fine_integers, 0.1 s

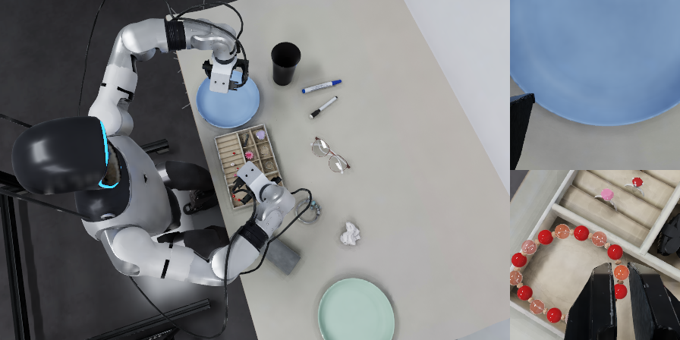R 276 -24 51, -31 49 -81, 85 52 -1, 8. L 290 268 113, -1 1 -100, -91 41 1, 83. Camera 241 -213 913, 7 25 -97, 97 -26 0
27648,-2370,5099,-12590,-22371,-3913,836,28979,26820,11273,17050,-26317,-166,8286

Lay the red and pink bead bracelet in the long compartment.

27630,-2545,3485,-12639,-22409,-3813,0,28971,26833,11272,17066,-26308,-169,8300
